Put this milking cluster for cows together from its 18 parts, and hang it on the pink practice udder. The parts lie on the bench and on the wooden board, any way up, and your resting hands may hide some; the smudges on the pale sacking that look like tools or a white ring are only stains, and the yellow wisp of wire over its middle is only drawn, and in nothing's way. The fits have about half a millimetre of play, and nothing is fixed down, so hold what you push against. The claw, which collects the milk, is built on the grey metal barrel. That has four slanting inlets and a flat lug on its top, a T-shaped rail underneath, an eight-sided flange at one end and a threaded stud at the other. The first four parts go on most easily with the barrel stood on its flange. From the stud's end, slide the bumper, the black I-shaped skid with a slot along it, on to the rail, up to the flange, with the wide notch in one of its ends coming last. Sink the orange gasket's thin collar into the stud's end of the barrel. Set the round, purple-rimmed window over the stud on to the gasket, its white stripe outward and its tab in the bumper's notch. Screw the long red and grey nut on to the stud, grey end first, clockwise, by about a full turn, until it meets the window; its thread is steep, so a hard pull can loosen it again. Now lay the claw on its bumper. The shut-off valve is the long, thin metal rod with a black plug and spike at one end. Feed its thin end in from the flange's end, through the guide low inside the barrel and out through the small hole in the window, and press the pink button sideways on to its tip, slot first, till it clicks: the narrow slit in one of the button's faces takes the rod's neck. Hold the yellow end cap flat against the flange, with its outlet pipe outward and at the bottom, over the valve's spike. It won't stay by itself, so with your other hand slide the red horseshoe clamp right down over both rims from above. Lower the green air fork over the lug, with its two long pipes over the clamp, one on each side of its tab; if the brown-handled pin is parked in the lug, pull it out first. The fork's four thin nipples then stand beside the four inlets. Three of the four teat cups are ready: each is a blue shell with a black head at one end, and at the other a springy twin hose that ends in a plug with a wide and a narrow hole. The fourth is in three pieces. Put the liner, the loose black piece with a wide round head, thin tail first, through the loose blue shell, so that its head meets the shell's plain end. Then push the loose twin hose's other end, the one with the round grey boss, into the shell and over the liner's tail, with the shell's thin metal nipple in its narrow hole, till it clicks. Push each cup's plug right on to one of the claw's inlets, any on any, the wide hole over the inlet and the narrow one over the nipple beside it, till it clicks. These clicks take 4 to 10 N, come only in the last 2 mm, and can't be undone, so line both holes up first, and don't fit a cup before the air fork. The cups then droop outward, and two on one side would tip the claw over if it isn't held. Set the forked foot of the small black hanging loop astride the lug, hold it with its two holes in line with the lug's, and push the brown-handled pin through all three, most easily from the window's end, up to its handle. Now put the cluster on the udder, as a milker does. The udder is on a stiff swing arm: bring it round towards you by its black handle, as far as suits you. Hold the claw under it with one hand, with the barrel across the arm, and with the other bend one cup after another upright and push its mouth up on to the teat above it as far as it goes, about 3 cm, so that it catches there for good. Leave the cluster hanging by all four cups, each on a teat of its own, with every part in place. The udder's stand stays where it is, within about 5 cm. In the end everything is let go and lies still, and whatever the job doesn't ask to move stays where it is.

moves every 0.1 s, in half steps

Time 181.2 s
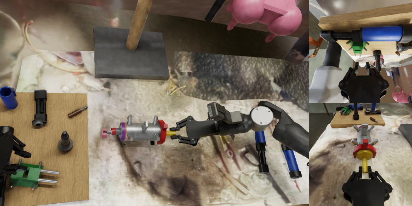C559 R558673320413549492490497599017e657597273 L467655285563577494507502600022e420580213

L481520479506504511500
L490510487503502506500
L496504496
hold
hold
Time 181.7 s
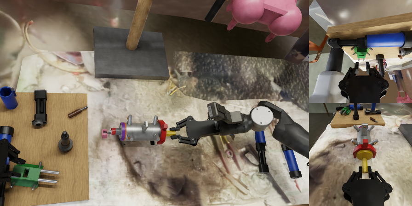C559 R558673320413549492490497599017e657597273 L465657282560580495508500600022e420580209

hold
L501498501500500500521
L501498501500500500521
L500498500500500500513
hold
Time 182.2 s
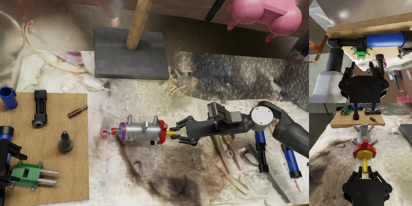C559 R558673320413549492490497599017e657597273 L465657282560580495508500600042e420580209

hold
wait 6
L506510500
L510520498
L517532494500500500500
L524538492
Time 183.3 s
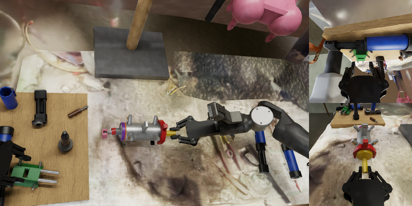C559 R558673320413549492490497599017e657597273 L467661282560580496507499600042e420580210

L524534492
L520528494
L511518497
L507512496
L503506497
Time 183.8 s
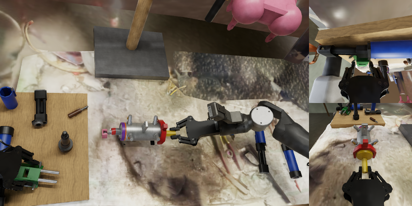C559 R558673320413549492490497599017e657597273 L471666282560580496507500600042e420580212

hold
hold
hold
hold
L501502501500500500460
L501500501500500500460
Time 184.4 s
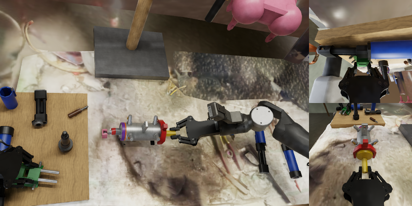C559 R558673320413549492490497599017e657597273 L471666282560580495508500600029e420580212

L500500500500500500471
L499502499500498500473
L499502499500498500473
L499502499500500500473
hold
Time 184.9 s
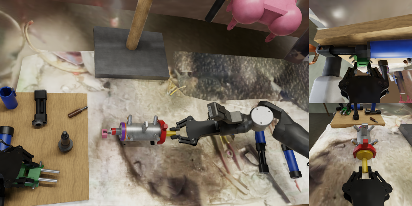C559 R558673320413549492490497599017e657597273 L471666282560580496508499600028e420580212

hold
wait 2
L499490499
L499480499
L501462501
L502450504
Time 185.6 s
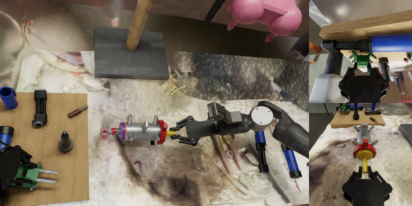C559 R558673320413549492490497599017e657597273 L471662281560580495508501600028e420580211

L523426516501498499490
L543406527501496499490
L570400540504496498490
L584404545504496498490
L597414549504496498490
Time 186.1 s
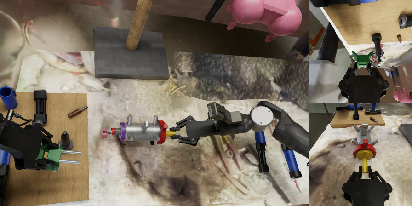C559 R558673320413549492490497599017e657597273 L485640289561579498502501600028e421577215

L603424552504496501490
L610442553503496500490
L614456554503496500490
L616482555501496501490
L617502557503494500490
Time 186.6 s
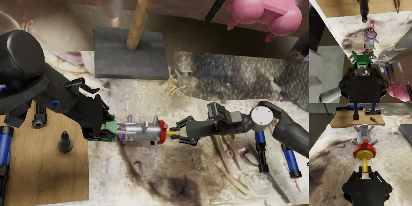C559 R558673320413549492490497599017e657597273 L513630303561579503496499600028e426571237

L616530553501494499490
L611548549500496500490
L593556539497496500490
L577554532499496499490
L556548526
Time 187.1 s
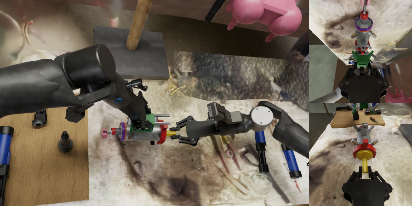C559 R558673320413549492490497599017e657597273 L536642315560579507491498600028e437573258

L543542516
L526528511499498499490
L516518504
L506508503
hold
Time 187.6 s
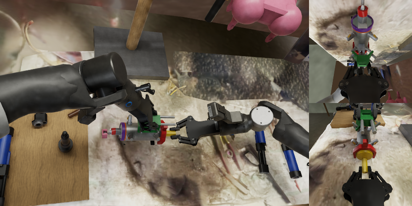C559 R558673320413549492490497599017e657597273 L541648317561579507490499600028e441576262

hold
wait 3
L500500497501500501490
L497502497
L497506497
L494510500500502503490
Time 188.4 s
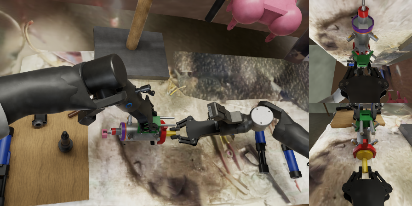C559 R558673320413549492490497599017e657597273 L541649316560579507491498600028e441576262

L497508500
L500504500
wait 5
L499498501
L499500501
L499502501
L500504500
L500504500
hold
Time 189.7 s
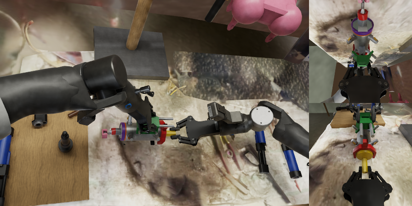C559 R558673320413549492490497599017e657597273 L541650317560580507491498600028e442576263

L499502499
L499502499
L500504500
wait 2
L500502500
hold
L499504499
L500504500
L500506500
